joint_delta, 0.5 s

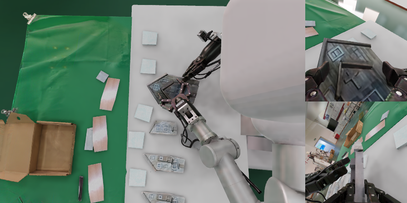R joints -4 32 -95 48 150 -77 -4, 155 -178 95, 62 72 -32, 17 -52 -84, 21. L joints -20 -30 151 -103 21 15 -133, 228 -130 116, 47 -71 -52, -72 -65 24, 99. Camera 279 105 990, 2 -18 -98, -100 -9 0

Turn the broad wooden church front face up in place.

R502498500500499499500479 L494513501521501495501497
